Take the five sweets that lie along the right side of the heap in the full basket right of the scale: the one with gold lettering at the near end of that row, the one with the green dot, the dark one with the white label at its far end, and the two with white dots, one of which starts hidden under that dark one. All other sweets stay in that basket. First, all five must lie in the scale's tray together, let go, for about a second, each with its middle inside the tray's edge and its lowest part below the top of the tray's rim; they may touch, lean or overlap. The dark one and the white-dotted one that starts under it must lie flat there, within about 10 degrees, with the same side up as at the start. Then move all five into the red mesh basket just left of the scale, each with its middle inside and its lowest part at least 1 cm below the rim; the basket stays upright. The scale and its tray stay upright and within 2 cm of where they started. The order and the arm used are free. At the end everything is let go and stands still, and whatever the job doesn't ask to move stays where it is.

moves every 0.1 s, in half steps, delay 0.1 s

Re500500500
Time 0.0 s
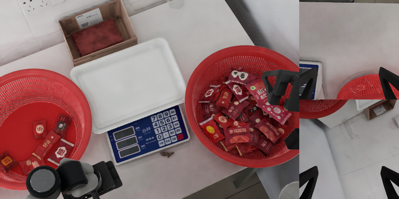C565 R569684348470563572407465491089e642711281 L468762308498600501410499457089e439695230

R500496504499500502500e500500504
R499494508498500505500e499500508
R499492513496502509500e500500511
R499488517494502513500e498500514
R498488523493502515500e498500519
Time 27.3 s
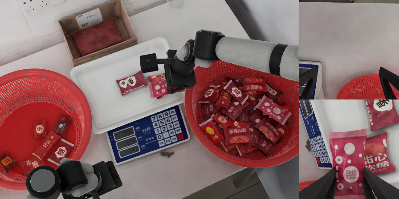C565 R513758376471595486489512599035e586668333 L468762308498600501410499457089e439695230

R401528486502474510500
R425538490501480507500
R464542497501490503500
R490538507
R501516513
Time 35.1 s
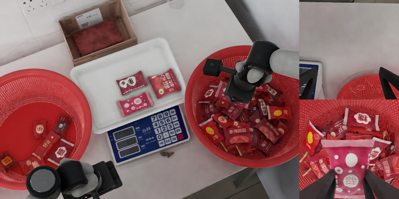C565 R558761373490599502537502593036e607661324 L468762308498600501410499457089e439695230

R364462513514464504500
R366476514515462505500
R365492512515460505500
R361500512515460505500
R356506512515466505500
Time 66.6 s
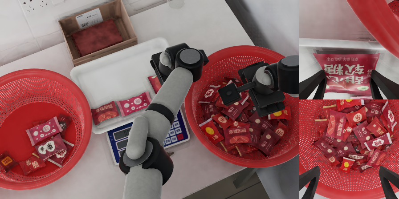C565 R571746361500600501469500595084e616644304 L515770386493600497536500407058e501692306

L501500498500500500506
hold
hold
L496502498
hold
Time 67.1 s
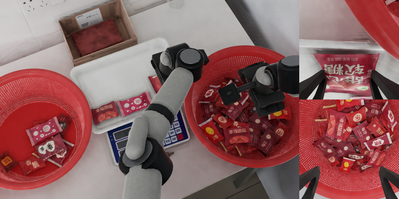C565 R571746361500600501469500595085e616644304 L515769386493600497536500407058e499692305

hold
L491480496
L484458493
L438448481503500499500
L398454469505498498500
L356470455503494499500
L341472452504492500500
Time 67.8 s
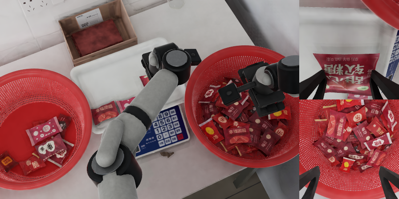C565 R571746361500600501469500595085e616644304 L509761382497600499534500406058e486689302

L350470452507494499500
L362466455508498497500
L363472458509498495500
L361476457509496495500
L359496454508496497500
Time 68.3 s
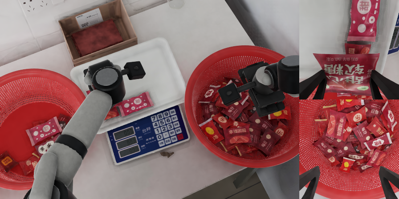C565 R571746361500600501469500595085e616644304 L470755368499600503539503408058e458684282

L365514450507496494500
L372534449507498494500
L373544451506498496500
L376554453504496495500
L375558452504496495500e481538465
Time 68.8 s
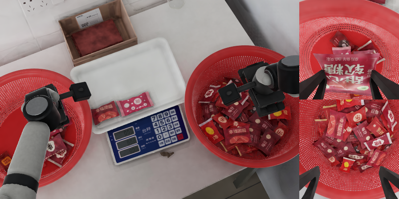C565 R571746361500600501469500595085e616644304 L438761356503600508540506408058e447685266

L376558453e486542474
L379562452503498499500
L414572463
L442576478
L485566500
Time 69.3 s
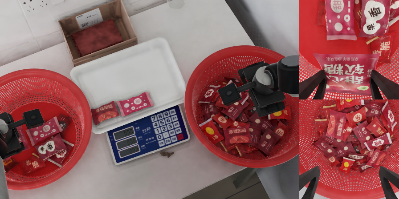C565 R571746361500600501469500595085e616644304 L409776344505599510543507410058e444693262

L508554510
L508526510
L499504506
L497494507504500502518
L497494507504500502518
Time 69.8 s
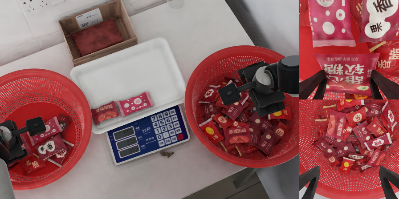C565 R571746361500600501469500595085e616644304 L410785344506599510542506410061e446699265

L496494505502500501512
L496496505
L499494506
L498496504
hold
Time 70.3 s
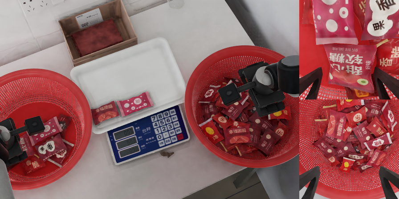C565 R571746361500600501469500595085e616644304 L409784344506599511543507410075e446699265

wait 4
L504474502
L508450501
L546422514499500502483
L580410523497502503483
L607412531495504502490
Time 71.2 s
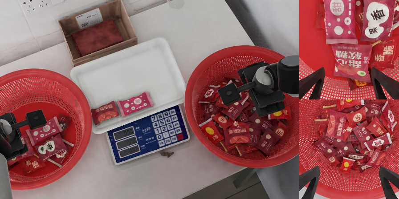C565 R571746361500600501469500595085e616644304 L412776346504599511543508410067e445694262

L614416534494504504500
L619428532494504504500
L623434534494504504500
L638458538492504503500
L644478541492506503500e532508561
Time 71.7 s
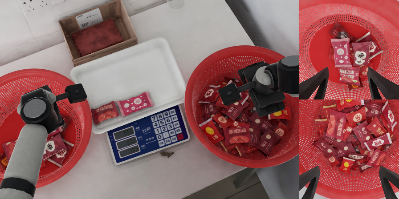C565 R571746361500600501469500595085e616644304 L441756356499600506540506409056e447683266

L648500541491508505500e540520571
L650516537490506502500
L649522534490506502500
L640514539494504504500
L619518534496502505500
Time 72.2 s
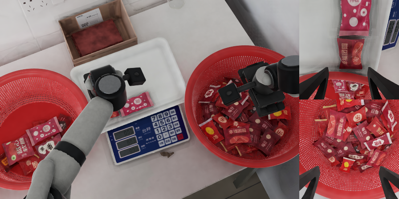C565 R571746361500600501469500595085e616644304 L476756366495600500536502407056e458687283

L604528527495504502500
L565538512
L534544502
L507534494e512508508
L501520494e505498502
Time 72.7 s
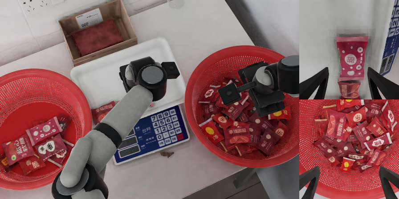C565 R571746361500600501469500595085e616644304 L494762372494600499534501406056e470690293

L502504496
hold
L502504496
L502504496
L502504496
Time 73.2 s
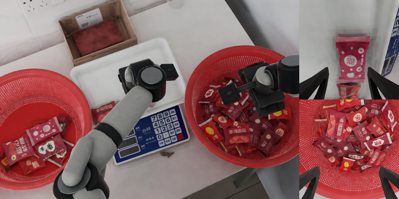C565 R571746361500600501469500595085e616644304 L493763372493600498534501406056e471690294

L500504496
hold
hold
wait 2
L501514498
L499530497500498500500
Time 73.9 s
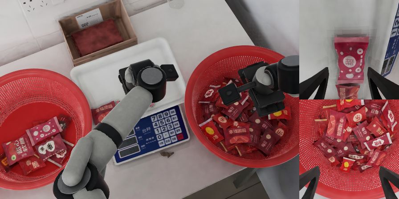C565 R571746361500600501469500595085e616644304 L494764372493600498535501406056e471691294

L498540495
L496540494
L498522499
L499506502
L499502502499500502476
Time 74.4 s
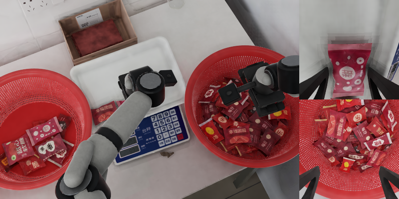C565 R571746361500600501469500595085e616644304 L493770371494600497536500407056e471694293

L499502502499500502476
L499502502499500502486
hold
hold
hold
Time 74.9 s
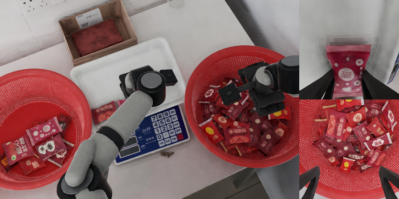C565 R571746361500600501469500595085e616644304 L493770371493600498536500407036e472694294

L499502497500500500506
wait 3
L494478495
L485456493
L442440478502498496500
L406434466503496493500
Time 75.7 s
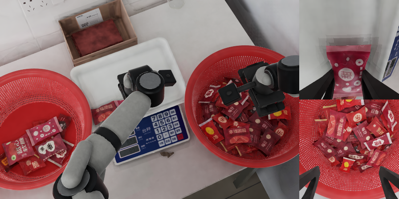C565 R571746361500600501469500595085e616644304 L491767369494600497535500406036e468692291

L368442451504494491500
L360446445504492491500
L363466444505494489500
L365482448507494490500
L370520448506494492500
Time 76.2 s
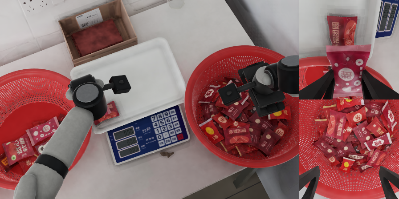C565 R571746361500600501469500595085e616644304 L462755357502600500539499408036e451684273

L378552445504494491500
L390570448502496490500
L391574451501496492500
L415574466502496495500
L441574480503496497500
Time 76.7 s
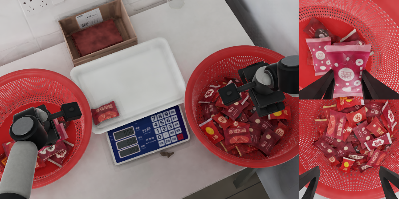C565 R571746361500600501469500595085e616644304 L434770344509600502541498409036e444689260

L477560496
L500546509
L504516515
L500496515506500501500e499510497
L494488513506500501518e498506495
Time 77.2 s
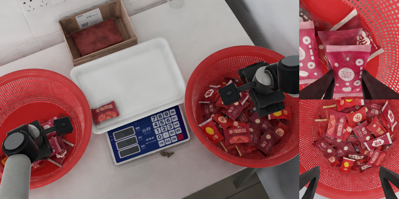C565 R571746361500600501469500595085e616644304 L429783341510599501542497409036e444696260

L499490508504500500518
L500494504502500501512
L499492506
L499492506
L498492505
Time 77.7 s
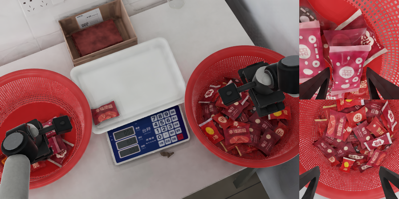C565 R571746361500600501469500595085e616644304 L429783342510599503542498409052e444696259

L498494504
L497496503
hold
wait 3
L502478501
L504456502
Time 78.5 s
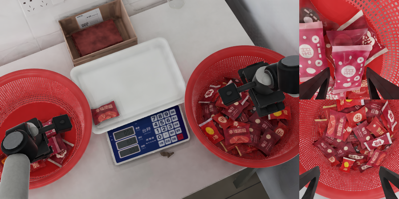C565 R571746361500600501469500595085e616644304 L429782343510599504542499409052e444695259

L527422512499502502500
L552408521497504503500
L577404535496506505500
L588406542497506507500
L605434550496508509500
